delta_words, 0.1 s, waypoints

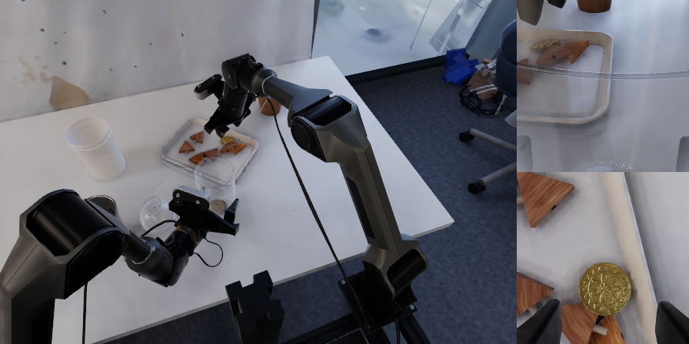R -81 651 628, -19 96 19, 68 -1 73, 52. L -94 665 411, 36 34 87, 92 0 -39, 82. Camera 718, 0 81 59, 100 0 0

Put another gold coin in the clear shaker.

R left 2 down 11 near 3 tipnear 1 cw 7 tipright 2 open 1 L right 0 tipaway 0 close 10
